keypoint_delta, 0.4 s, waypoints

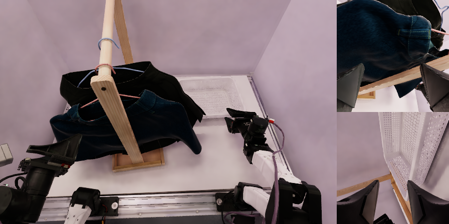R 285 704 464, -5 36 93, 2 93 -36, 46. L -281 473 216, 3 1 100, 63 -78 -1, 91. Camera 853, 0 83 56, 100 0 0

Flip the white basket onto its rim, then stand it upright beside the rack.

done
